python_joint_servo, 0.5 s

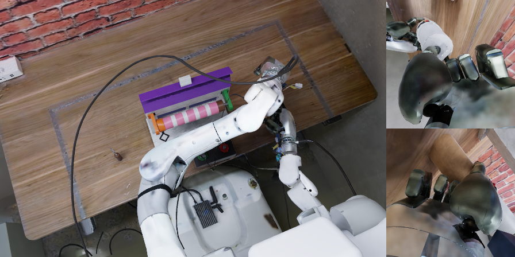R joints -95 -7 -3 -120 -20 -11 -33, 439 -270 84, 90 41 -15, -41 91 1, 71, tips 36 -121 244, 36 -207 245, 32 -140 150, 53 -143 142, 67 -149 120. L joints -9 0 76 -98 48 28 -65, 451 -270 256, 0 1 -100, 78 -62 0, 9, tips -3 155 233, -4 176 232, 4 149 142, 22 153 132, 41 163 118. Camera 101 162 1357, 28 -12 -95, -39 -92 0
right.servo_j([-1.663, -0.120, -0.060, -2.088, -0.355, -0.194, -0.576])
right.gripper.move(0.071)
right.move_thumb(0.036, -0.121, 0.244)
right.move_index(0.036, -0.207, 0.245)
right.move_middle(0.032, -0.140, 0.150)
right.move_ring(0.053, -0.143, 0.142)
right.move_little(0.067, -0.149, 0.120)
left.servo_j([-0.156, -0.002, 1.328, -1.703, 0.836, 0.487, -1.133])
left.gripper.move(0.009)
left.move_thumb(-0.003, 0.155, 0.233)
left.move_index(-0.004, 0.176, 0.232)
left.move_middle(0.004, 0.149, 0.142)
left.move_ring(0.022, 0.153, 0.132)
left.move_little(0.041, 0.163, 0.118)

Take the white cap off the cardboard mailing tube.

right.gripper.move(0.027)
left.servo_j([-0.166, -0.006, 1.325, -1.704, 0.820, 0.484, -1.133])
left.gripper.move(0.000)
left.move_index(-0.004, 0.175, 0.232)
